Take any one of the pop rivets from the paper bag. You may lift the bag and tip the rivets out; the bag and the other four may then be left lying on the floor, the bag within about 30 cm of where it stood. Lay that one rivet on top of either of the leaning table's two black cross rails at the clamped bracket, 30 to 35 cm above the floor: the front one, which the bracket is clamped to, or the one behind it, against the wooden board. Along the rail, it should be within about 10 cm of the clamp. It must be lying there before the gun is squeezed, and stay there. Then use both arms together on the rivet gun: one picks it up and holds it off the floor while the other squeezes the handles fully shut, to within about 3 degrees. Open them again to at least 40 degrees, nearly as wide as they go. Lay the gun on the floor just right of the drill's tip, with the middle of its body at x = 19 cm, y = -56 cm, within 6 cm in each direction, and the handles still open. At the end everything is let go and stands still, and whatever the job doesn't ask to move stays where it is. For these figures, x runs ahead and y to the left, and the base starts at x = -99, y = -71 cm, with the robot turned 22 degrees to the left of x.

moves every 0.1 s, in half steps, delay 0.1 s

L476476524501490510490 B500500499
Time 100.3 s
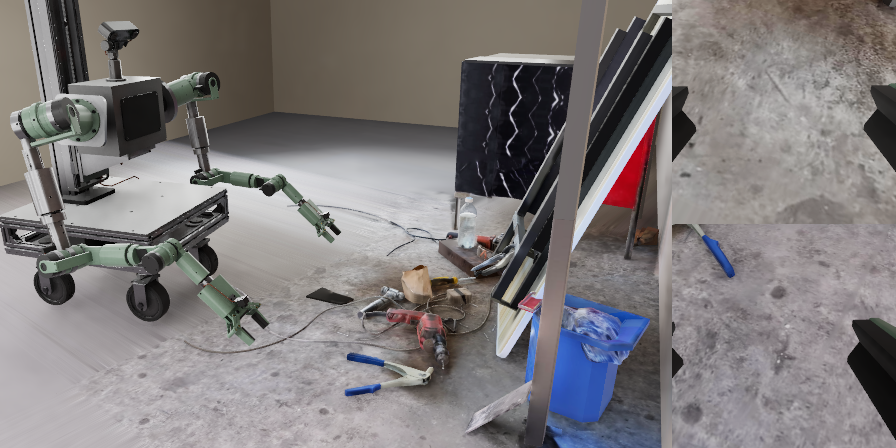C520 R446707598571567478469502405077e311664636 L497722814570567477470499404076e363667857 E500537

R505494503 L453452544500480519490
R505494503 L447444550498478520485
R503496501 L444446549500480521492e509496522
R503496501 L446444548500480521488e523496526
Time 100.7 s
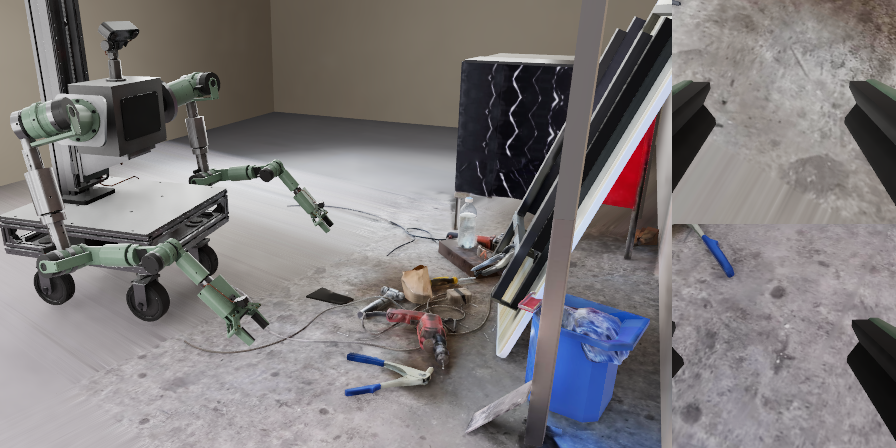C520 R446707598571567478469502405077e311664636 L485711825562578487486495401058e363666858 E500537

R503494501 L448444554500480521492
L447446550500478521487
L448442548500478521492
L448442550500478521487e552492505
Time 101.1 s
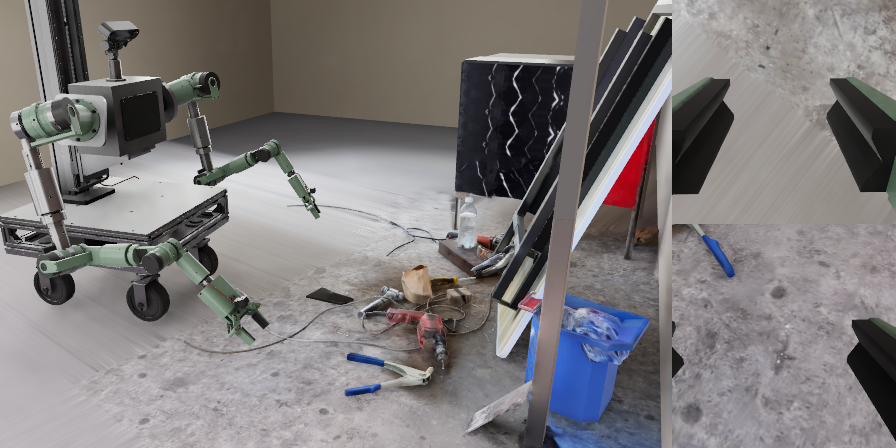C520 R446707598571567478469502405077e312664636 L472700838549587498503495400042e369666860 E500537

L450442549500478519492e557490507
L449444552500480519487
L447444550500480521492
L450442549500478521487
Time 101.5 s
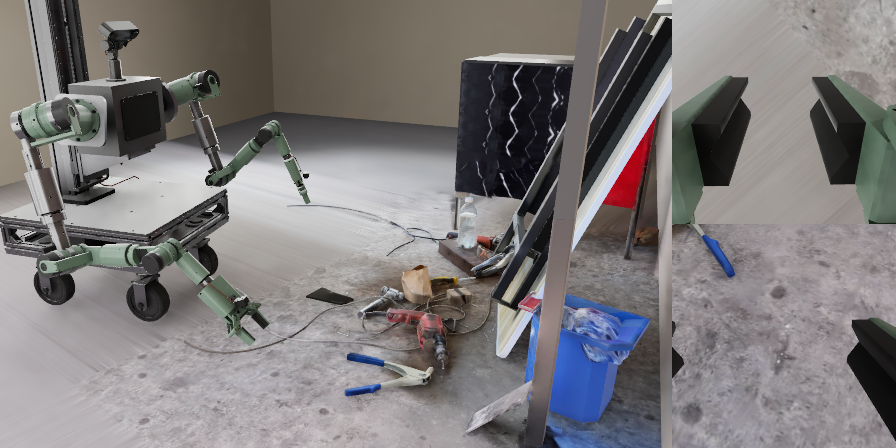C520 R446707598571567478469502405077e312664636 L460688850534594505520498402025e381663860 E500537

L450442549500478521492
L474466525499488511495
L499490503
hold
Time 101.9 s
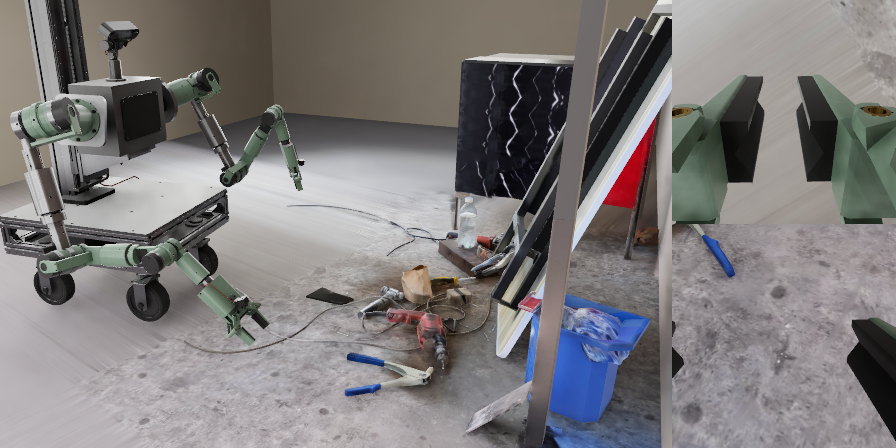C520 R446707598571567478469502405077e312664636 L455679856525597507530500405017e392661859 E500537

hold
hold
B505500497
B510501495
B515501493
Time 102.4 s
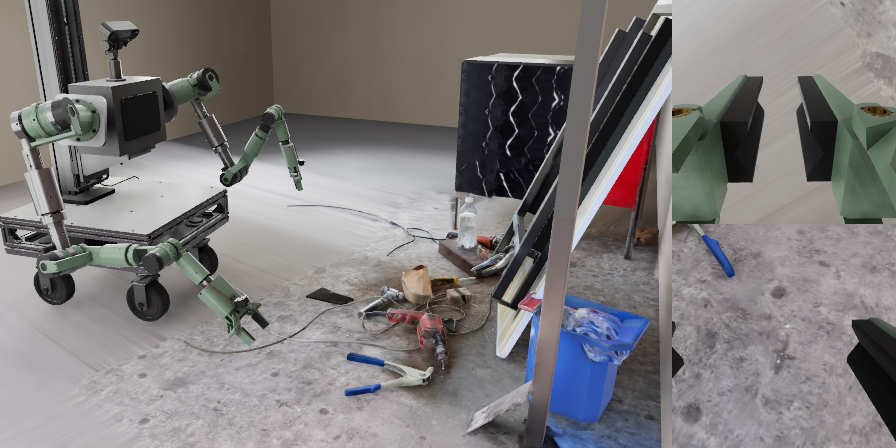C520 R446707598571567478469502405077e312664636 L455679856525597507530500405017e393661858 E500537

B518501493
B519502492
B519502491
B519503491
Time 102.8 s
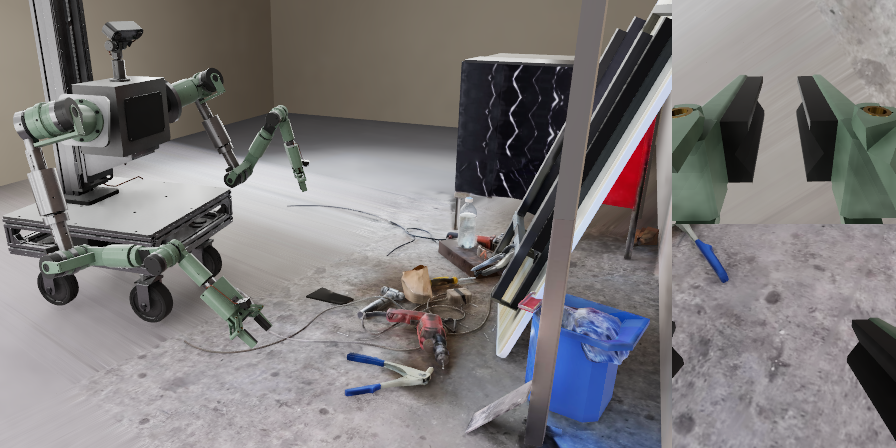C520 R448707595570567477467502405077e315664634 L461679852525597507529500404017e398661856 E500537

B519503491
B519503491
B519503492
B519503492
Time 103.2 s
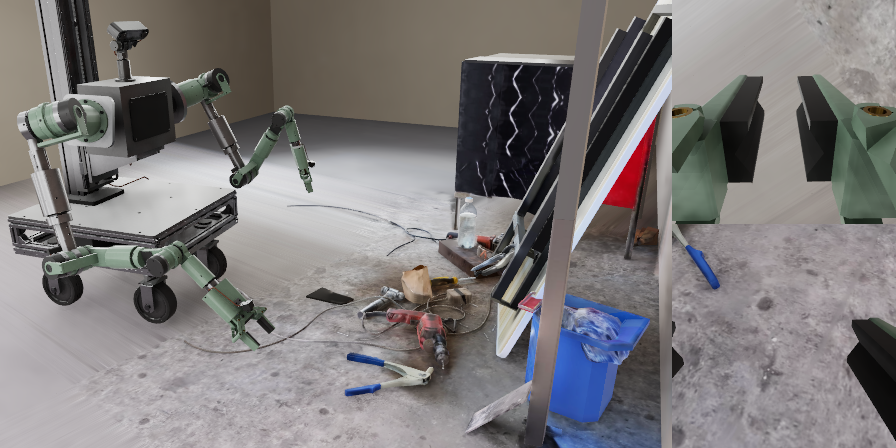C520 R451707591570567476466502406077e318664633 L468679848525597507527500404017e404661853 E500537

B519503491
B519503491
B520503491
B520503491
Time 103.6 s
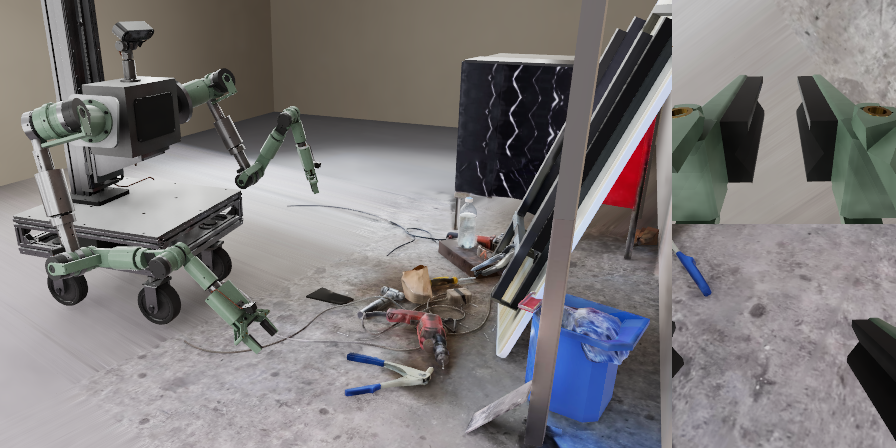C520 R453707588569567475464502407077e320664632 L474679845525597506526500403017e411661851 E500537

B520503492
B519503492
B519503491
B519503491
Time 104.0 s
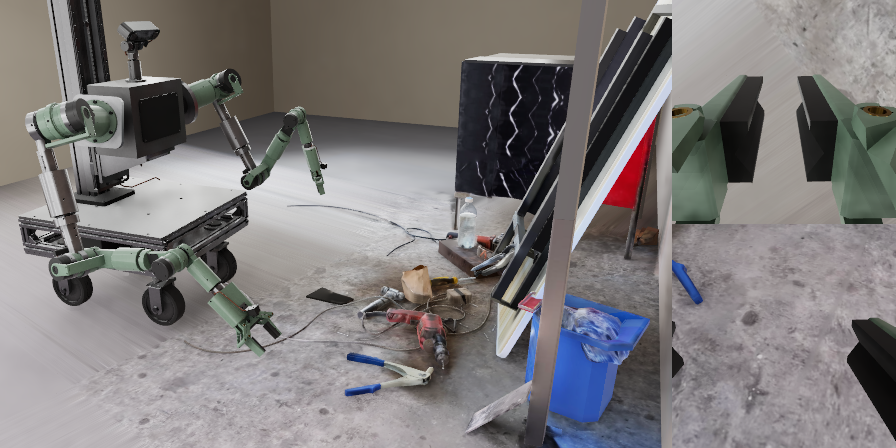C520 R455707584569567474463502407077e323664630 L480679841525597506524500403017e417661848 E500537

B519503491
B519503491
B519503491
B519503492
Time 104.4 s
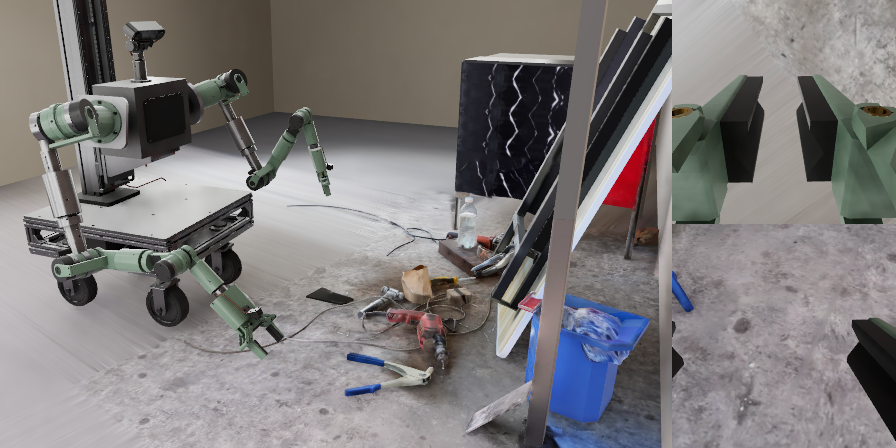C520 R457707581569567472461502408077e326664629 L487679837525597505522500403017e424661845 E500537

B519503492
B519503491
B519503491
B519503491
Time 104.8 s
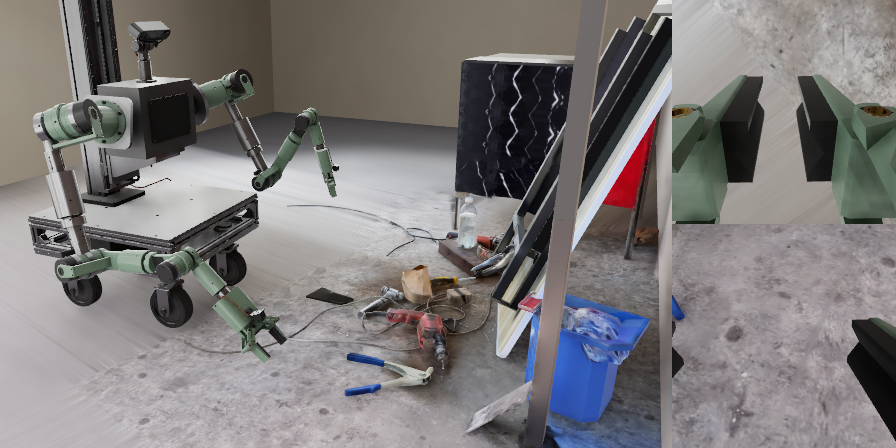C520 R459707577568567471460502408077e329664627 L493679833525597505521500402017e430661842 E500537

B519503491
B519503491
B519503491
B519503492
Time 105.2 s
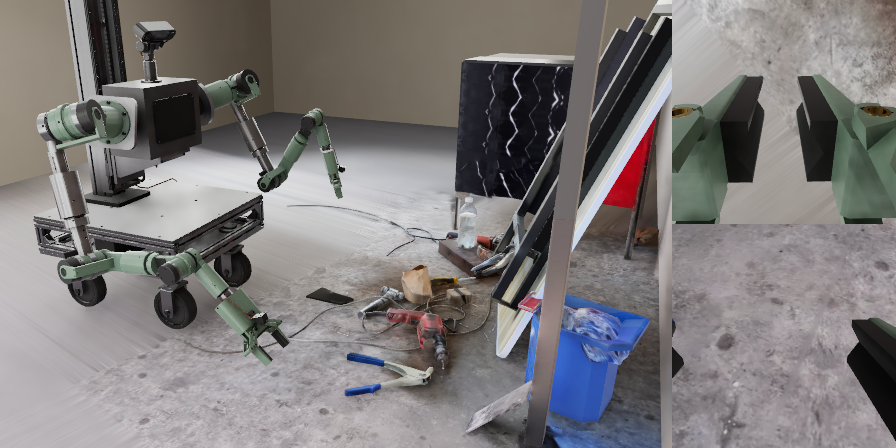C520 R461707574568567470458502409077e332664626 L499679828526597505519500402017e436661838 E500537

B519503492
B519503491
B519502491
B519502491
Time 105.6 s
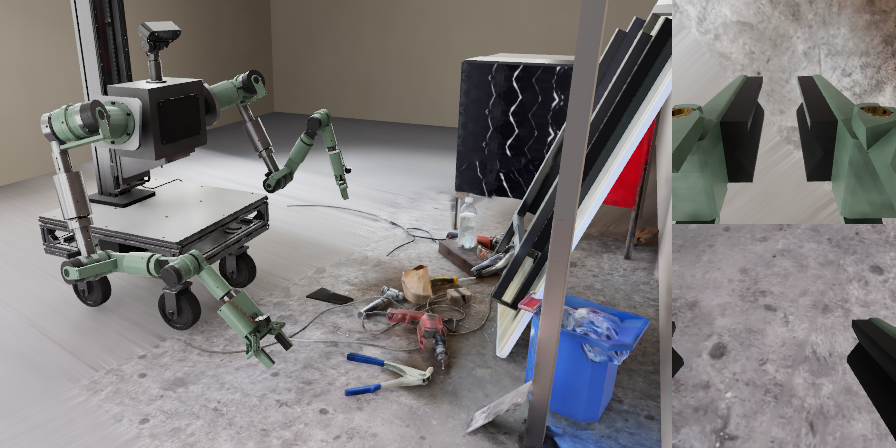C520 R463707570567567469457502410077e335664625 L505679824526597504518500402017e443661835 E500537

B519502491
B519502491
B519502492
B519502492
